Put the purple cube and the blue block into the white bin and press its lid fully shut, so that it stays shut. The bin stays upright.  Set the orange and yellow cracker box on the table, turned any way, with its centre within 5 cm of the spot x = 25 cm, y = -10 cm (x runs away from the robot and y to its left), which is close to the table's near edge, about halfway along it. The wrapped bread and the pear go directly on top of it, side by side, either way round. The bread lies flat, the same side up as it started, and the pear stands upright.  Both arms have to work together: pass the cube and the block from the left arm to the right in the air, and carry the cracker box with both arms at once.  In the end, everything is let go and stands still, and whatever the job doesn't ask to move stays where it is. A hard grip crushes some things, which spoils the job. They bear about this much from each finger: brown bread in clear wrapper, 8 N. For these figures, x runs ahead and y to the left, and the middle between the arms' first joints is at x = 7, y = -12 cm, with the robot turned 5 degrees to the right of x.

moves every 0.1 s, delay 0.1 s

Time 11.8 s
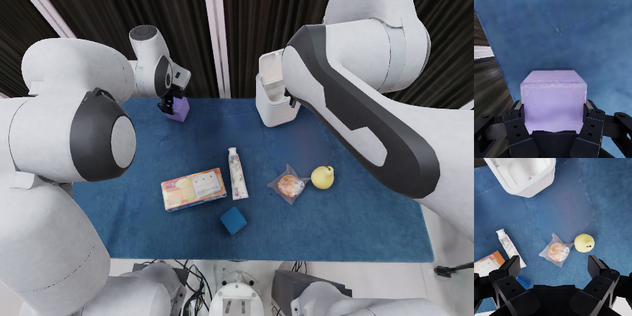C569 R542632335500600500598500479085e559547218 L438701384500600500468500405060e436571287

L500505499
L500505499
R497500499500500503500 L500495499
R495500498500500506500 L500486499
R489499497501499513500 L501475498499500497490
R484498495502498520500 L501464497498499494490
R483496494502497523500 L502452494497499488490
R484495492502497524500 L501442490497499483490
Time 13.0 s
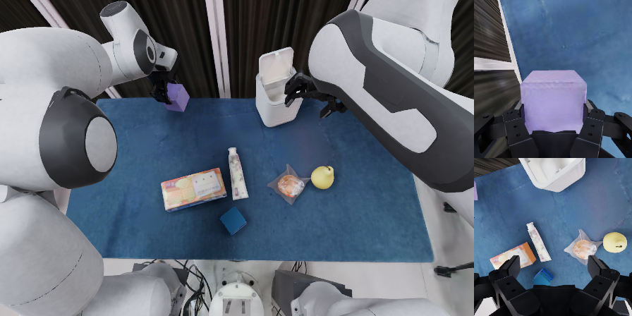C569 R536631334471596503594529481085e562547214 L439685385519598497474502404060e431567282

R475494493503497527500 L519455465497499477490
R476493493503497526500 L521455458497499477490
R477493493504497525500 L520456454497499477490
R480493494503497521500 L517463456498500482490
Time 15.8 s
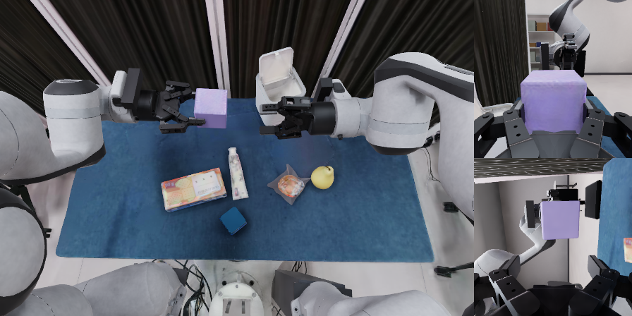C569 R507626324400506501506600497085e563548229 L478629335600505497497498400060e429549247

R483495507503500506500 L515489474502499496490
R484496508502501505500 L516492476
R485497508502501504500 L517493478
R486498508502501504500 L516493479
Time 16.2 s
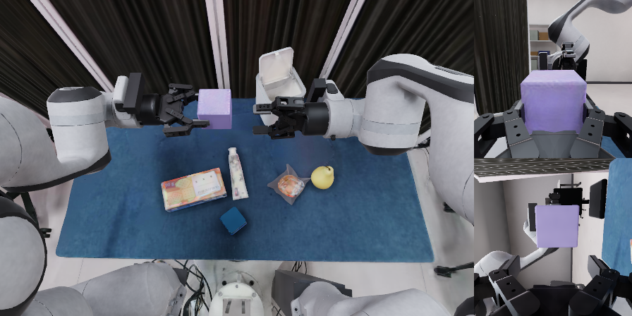C569 R504625323400503500503600498085e563548230 L481627333600500499499498400060e430549246

R488498509502501503500 L515494480
R488499509502502503500 L514496481
R487499510502502502500 L514498482
R488499510502502502500 L512499483
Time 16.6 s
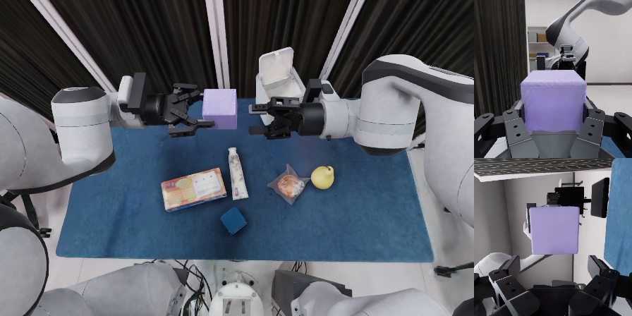C569 R501625323400502500502600498085e562548230 L484626332600498498498499400060e431548244

R490499509503501502500 L510500484
R493498509502501503500 L507500484501499502490
R495498510502502503500 L506500484501499502490
R495498510502502503500 L505500484501499502490
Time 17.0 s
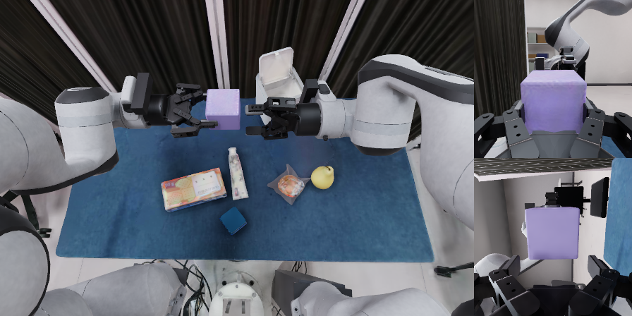C569 R500625323400503500503600498085e562548230 L485625332600498498498498400060e432548244

R495498510502502503500 L505500484501499503490
R496500508502501502500 L504500486502499503490
R497501506 L503498489502499502490
R499500505 L501497493
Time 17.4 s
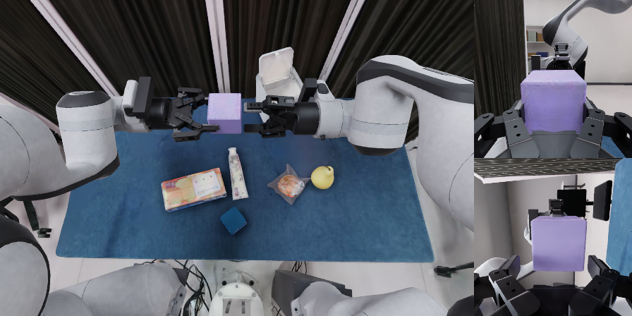C569 R499625324400501501501600499085e561549231 L486626329600499498498498400060e432548242

R501499504 L500497497
R502497503
R501497501 L499500503
R501498500 L499501503
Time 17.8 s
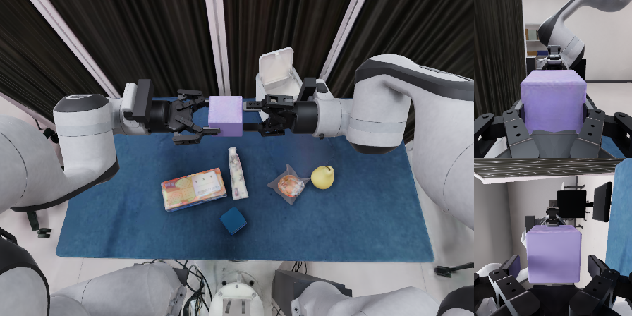C569 R498625326400500502500600500085e561549232 L487625327600500499499500400060e434547238

L499501503
L499501503
L499501503
L499501503
R498501497 L499501503
R496502495 L499501503
R495502494 L500501503
R494502494 L500501502
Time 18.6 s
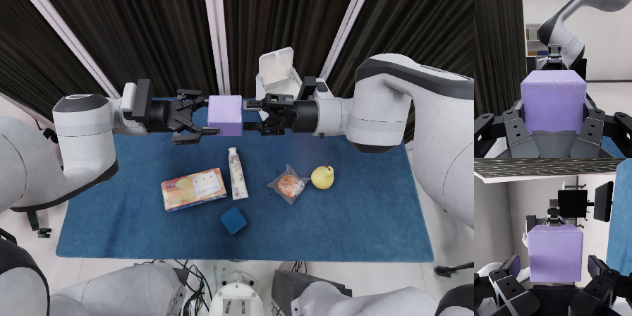C569 R498624326400500501500600500085e561549232 L486625327600501499499500400060e434547238

R495502494 L500501502
R496502495
R498502496500501500460
R498502496500501500460
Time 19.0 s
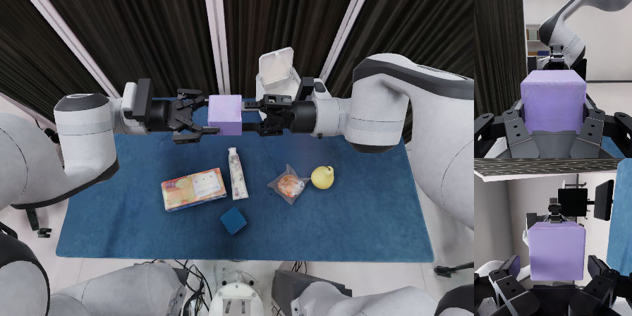C569 R497624325400500500500600500084e561549232 L486626328600500499499500400061e433548239

R498502496500501500460
R498501496500501500460 L500499498
R498499496500500500460 L501500498
R498499496500500500460 L501500498
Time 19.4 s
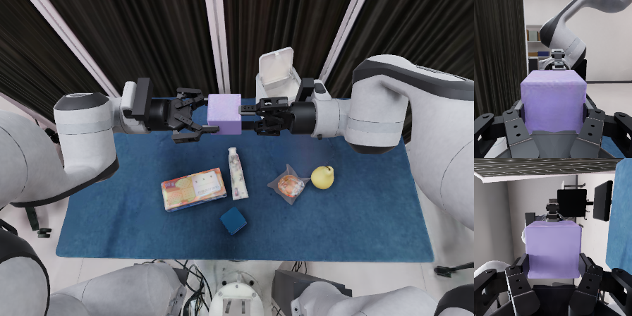C569 R497625325400500501500600500060e561549232 L486625329600500499499500400060e433548240

R498499496500500500460 L501500498
R498499496 L501500498
R498499496 L501500498
R498499496 L501500498
R498499496 L501500498
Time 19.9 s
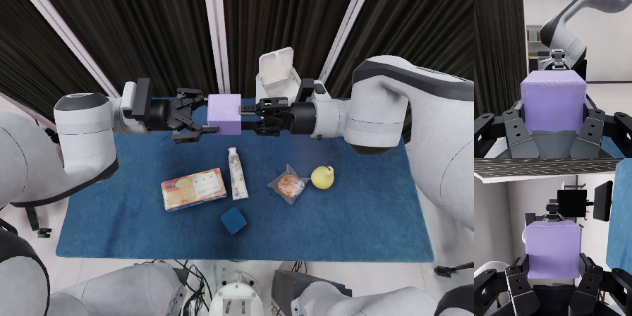C569 R497625325400500501500600499060e561549232 L486625328600500499499500400060e433548240

R498498496 L501500498500500501525
R498498496 L501500498500500501525
R498498496 L501500498500500501525
R500498497 L501500498500500500517
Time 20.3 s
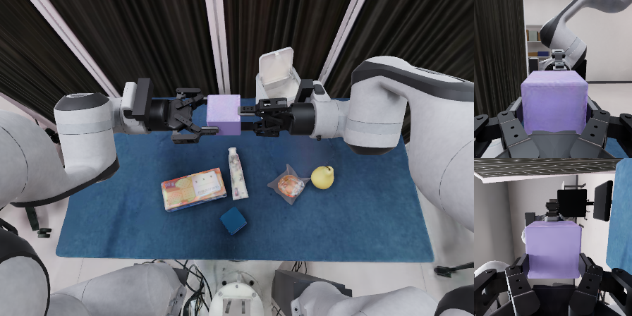C569 R496626324400500501500600499060e560549232 L486625328600500499499500400075e433548240

R504497501
R506496503
R506496503
R505498502
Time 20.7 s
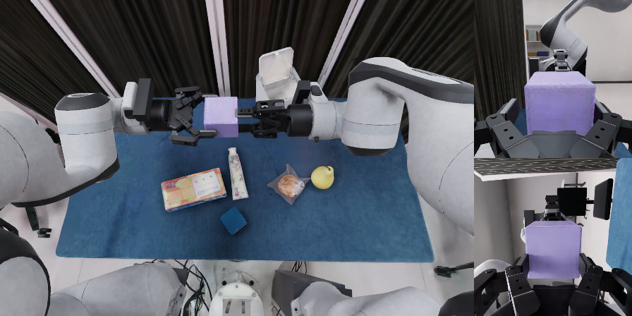C569 R496625324400500500500600500060e561549231 L487626328600500499499500400085e433548240

R504500501
R502501500
hold
hold
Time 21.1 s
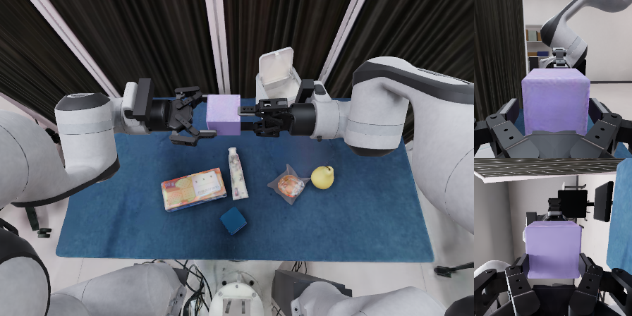C569 R497625324400500502500600500060e561549231 L487626328600500499499499400085e433548240

R507502501 L490499499
R515502503 L482499500
R519503508501499495490 L476501497501501502500
R521505511501497490490 L474505494502503504500
R520506518502495484490 L479509491505506510500
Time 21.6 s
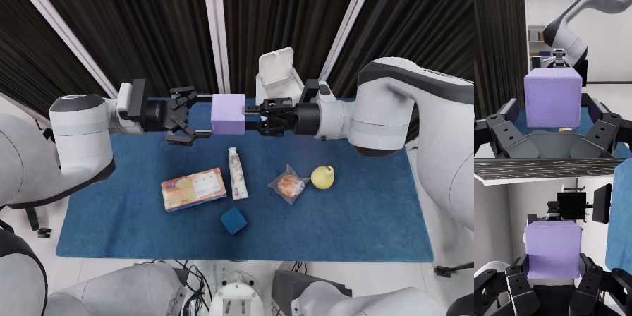C569 R500625325400501503501600500060e562549231 L483626328600500500500500400085e433548239

R518507526503494479490 L485510491507508515500
R516507532503494476490 L492511491509510519500
R516508535503493474490 L497513491510511523500
R515510536503493474490 L500515490511511525500
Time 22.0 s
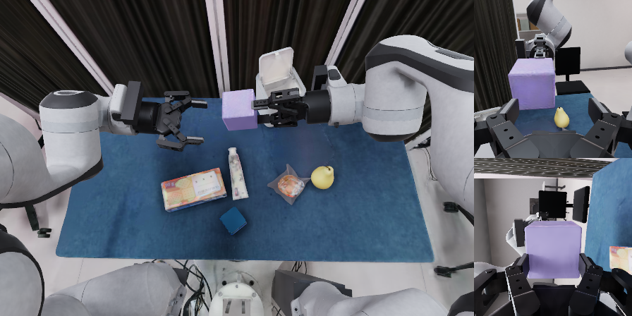C569 R507627331402520500520598504060e562549231 L479630325599511493493505400085e433547238

R513513537502493473490 L503516489512512526500
R513517539502494473490 L504517488512512526500
R512520540502494472490 L503517488513512526500
R512521541501493472490 L502518489513511526500
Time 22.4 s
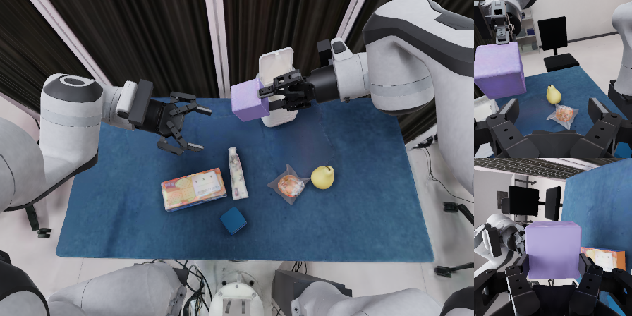C569 R513627339410543498543590510060e561549232 L480634322593533485480513403085e436547233

R512521541501493472490 L501518489513511526500
R512520542501494472490 L501518489513511526500
R513520543502494472490 L500518488512511526500
R512520543502494472490 L499519487512510526500
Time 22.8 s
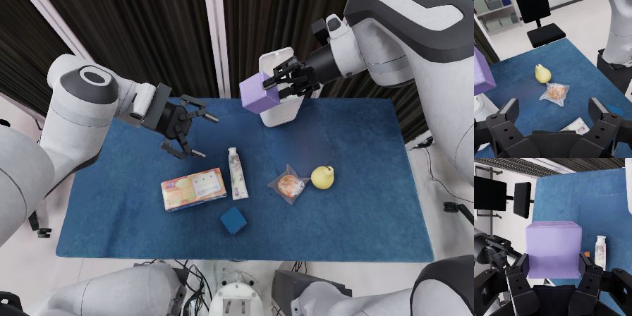C569 R518630348424564496563576515060e558550237 L482640318581555480465518408085e439547226

R512519543502494472490 L499519487512510526500
R512519543502495472490 L498519487512509526500
R513518543502495472490 L498518487512509527500
R513518543502495472490 L498517488512509527500
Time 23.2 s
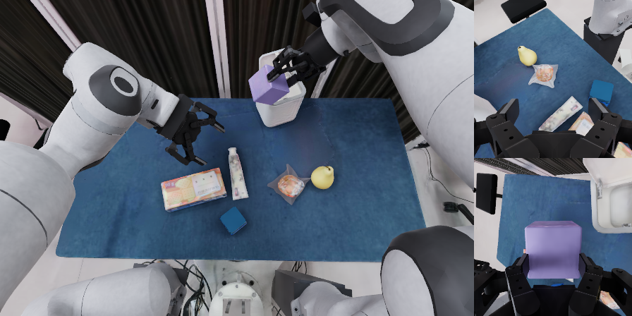C569 R523633358442582496579557521060e554552244 L483645315564574479450519416085e442548220

R513518543502495471490 L497517488513508527500
R513518543502496471490 L497516489513508526500
R512518543502496472490 L496516489513508526500
R511518540502496473490 L496515489513507526500
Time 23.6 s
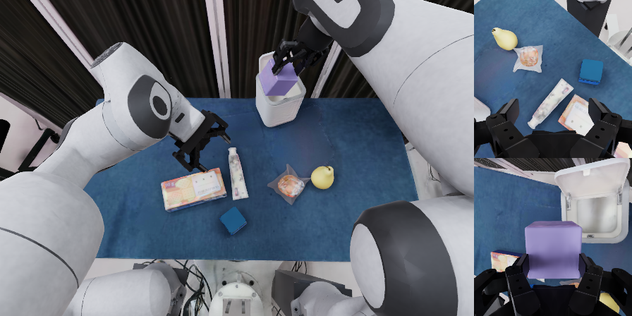C569 R529636367465594497590535526060e550555250 L484651311544588482436516424085e446550212

R511519538502496474490 L496514491513507525500
R509520533502497476490 L496513492513506523500
R508520530502497478490 L495511493512506522500
R506523526502498483490 L495509495511505519500
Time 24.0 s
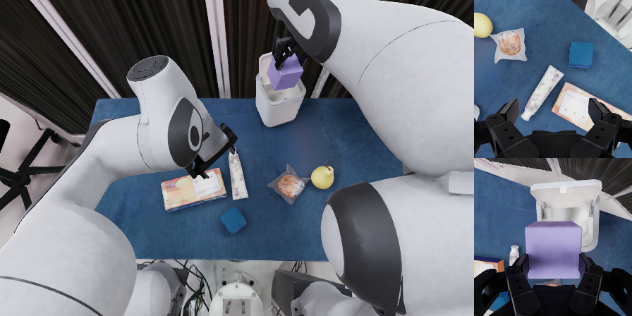C569 R533639375486599499594514531060e545559256 L485656307523597488427509433085e449552205

R505523522501499487490 L495506497510504516500
R504521518500499490490 L495503500508502513500
R504520515500500492490 L494501501507501510500
R502518513500500493490 L494500503506500508500
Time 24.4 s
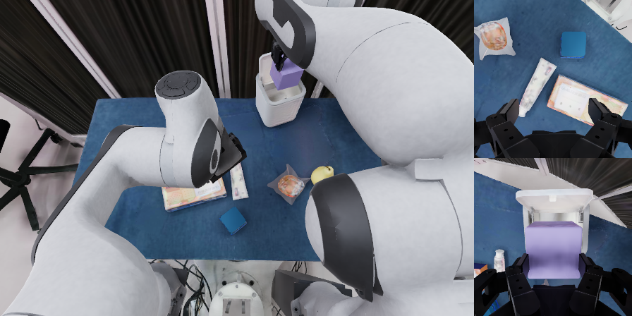C569 R534644379495600500595505532060e542562260 L485659305510599493422504438085e451554201

R501517512500500494490 L495500503506499508500
R501517510500500494490 L496500503506499507500
R501515510500500495490 L497499503505499507500
R501516509500500495490 L496499502506500507500
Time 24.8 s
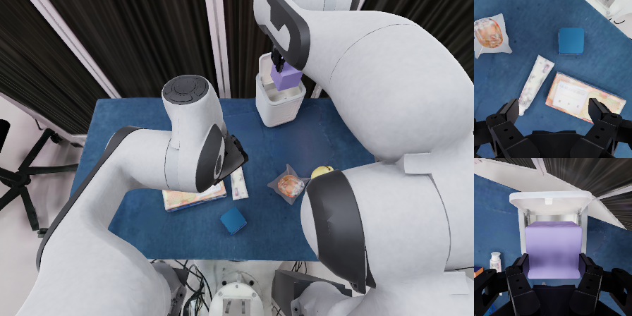C569 R535647380496600501595504532060e542563261 L485660305507600494421502439085e451555200

R500517507499500495490 L496499502506500508500
R500515507499500495490 L496499503506499507500
R500514506499500496490 L497498503505499506500
R500511506500500496490 L497497503505499505500
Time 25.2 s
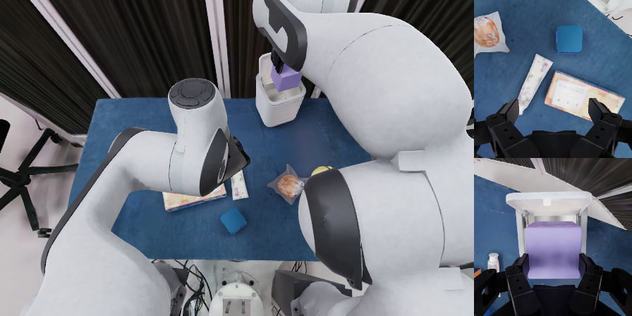C569 R535648380497600500595503532060e541563262 L485660304504600496420501440085e452555199

R500510506500499496490 L496497504505498505500
R500510506500499496490 L496497504505498505500
R500510505499499496490 L497497503504499504500
R499509505499500496490 L498498501503499502500
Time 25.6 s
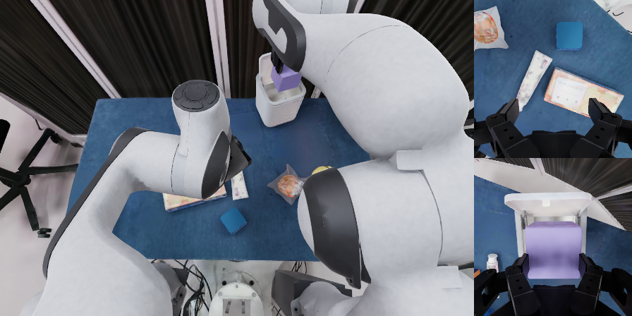C569 R535649381497600501595502532060e541564262 L484660305501600498421500439085e452555198

R498506505500500497490
R497502505
R498499503
R499497501
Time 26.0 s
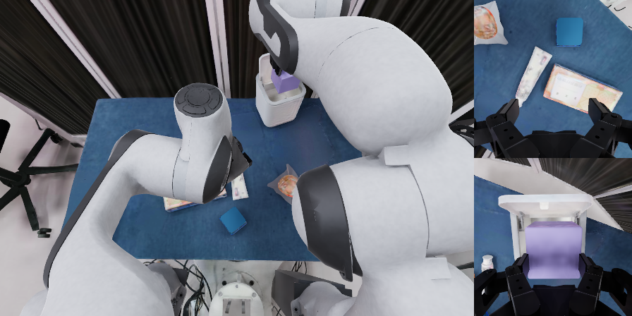C569 R535652382500600500595500533060e540565264 L483659305500600501421500439085e452556196

R500497500
R501498499
R501499498
R502500497
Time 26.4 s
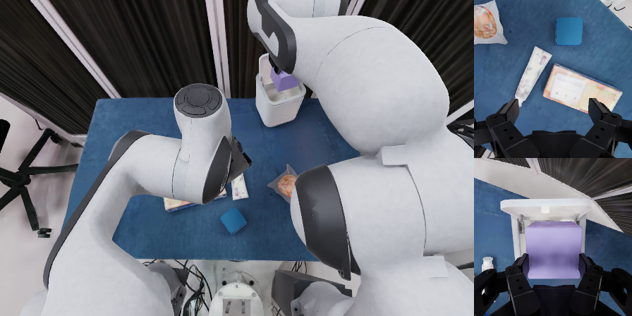C569 R534651382501600501595499532060e540566264 L483659305500600501421500439085e452556196

R502500497
R501500497
R501500497
R501500497
R501500498
R501500498
R501500498
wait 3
L503502500e497497505
L505507498e489494509
L508516494500499499500e479489515
L510527488e468484523
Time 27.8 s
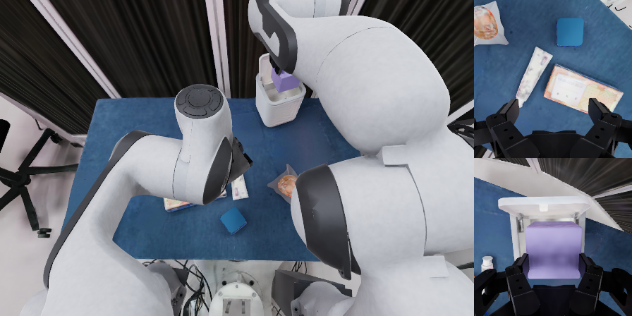C569 R535651382501600500595499532060e540566264 L484659305500600501421501439085e452556196

L512540481499499499500e461481533
L514551473e461480543
L515559466e465481551
L514563460e474483556
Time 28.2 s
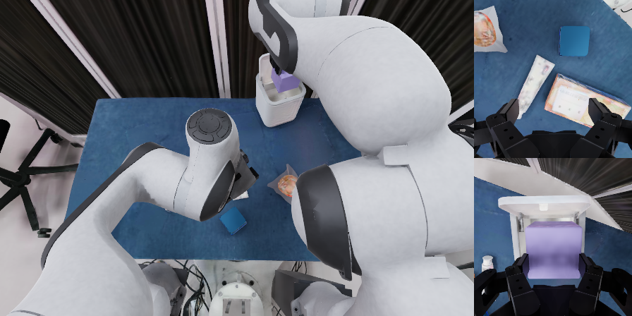C569 R535651382500600500595500532060e540565264 L488670299501600503422503438085e441552204

L511563455e484487557
L507559454498501501500e494491553
L503551457498502501500e501494546
L500539465498502502500e506497536
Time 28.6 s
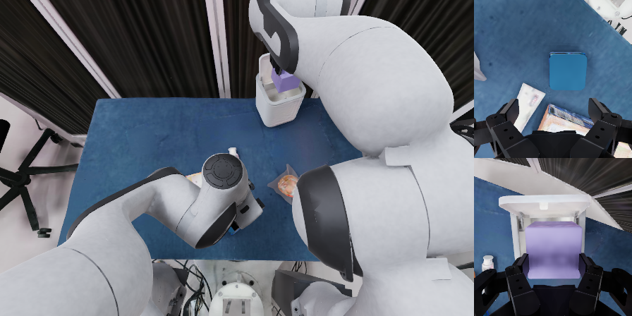C569 R535651382500600500595500532060e540565264 L492686287501600502422502438085e435548217

L498526477e506499525
L498514490e504499514
L499505499
L499501503
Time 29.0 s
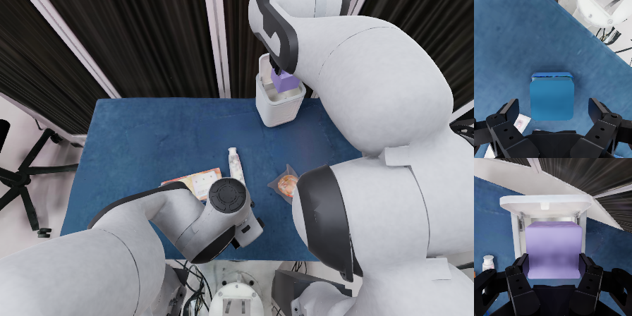C569 R535651382500600500595500532060e540565264 L492696277500600499420499439085e437547226

L499500504
L499500504
L499500503
L499500503
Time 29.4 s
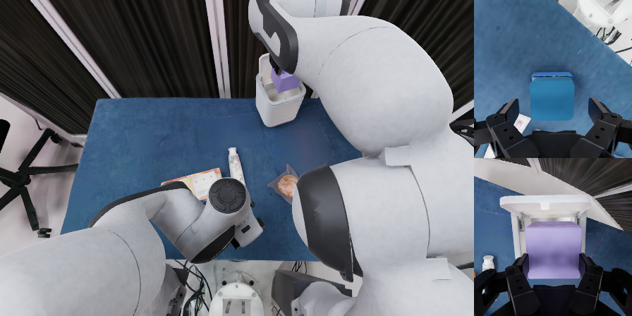C569 R535651382500600500595500532060e540565264 L492696277500600499420499439085e437547227

hold
hold
hold
hold
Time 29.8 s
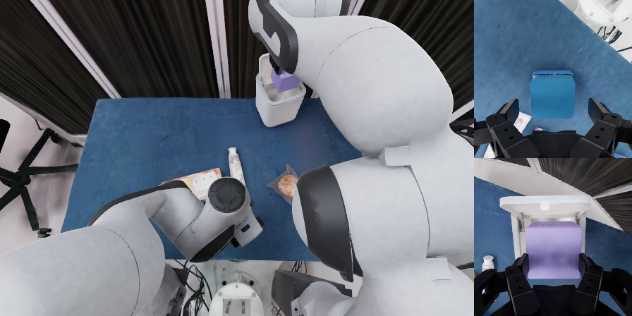C569 R535651382500600500595500532060e540565264 L492696278500600500421500439085e437547227

hold
R498502498
R495504495500498500490
R494513494
R494520493
R496527494
R498532496
